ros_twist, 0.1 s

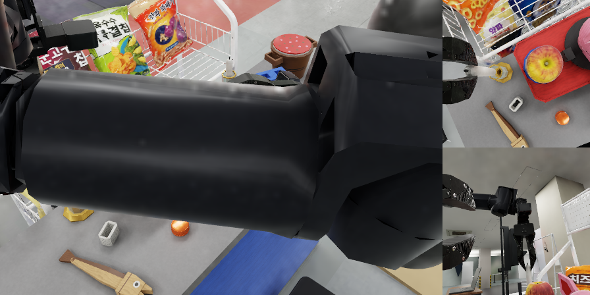R 328 -9 291, 53 78 34, 8 34 -93, 39. L 562 210 216, 1 0 -100, -88 48 -1, 19. Camera -13 426 726, 44 -55 -71, -78 -62 0

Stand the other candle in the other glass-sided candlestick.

right_twist: {linear: {x: 0.000, y: 0.000, z: 0.000}, angular: {x: 0.00, y: 0.00, z: 0.00}}
right_gripper: {position: 0.040}
left_twist: {linear: {x: -0.004, y: -0.004, z: -0.061}, angular: {x: -0.06, y: 0.02, z: -0.08}}
left_gripper: {position: 0.000}
